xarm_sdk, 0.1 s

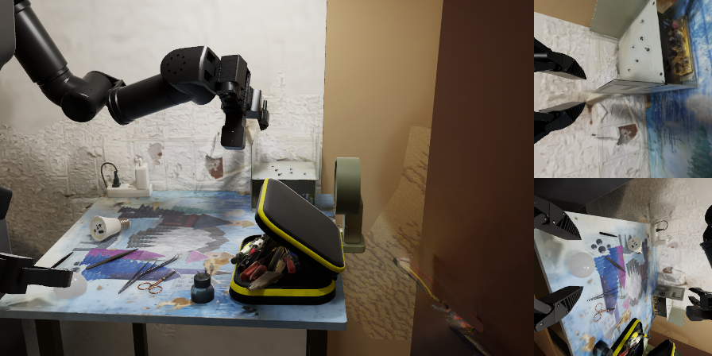R 190 -127 55, 27 83 -49, 95 -31 0, 74. L 530 361 199, 17 80 -57, -98 21 0, 38. Camera 543 -989 515, 1 95 -32, 100 -2 0
right.set_servo_cartesian([189.6, -126.7, 55.1, 179.8, -60.9, 72.3])
right.set_gripper_position(664)
left.set_servo_cartesian([530.2, 360.5, 199.3, -180.0, 55.0, -101.9])
left.set_gripper_position(340)

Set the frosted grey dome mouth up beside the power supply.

right.set_servo_cartesian([195.0, -116.1, 42.9, 180.0, -63.0, 72.0])
right.set_gripper_position(665)
left.set_servo_cartesian([530.1, 360.6, 199.4, -179.8, 55.1, -101.7])
left.set_gripper_position(343)
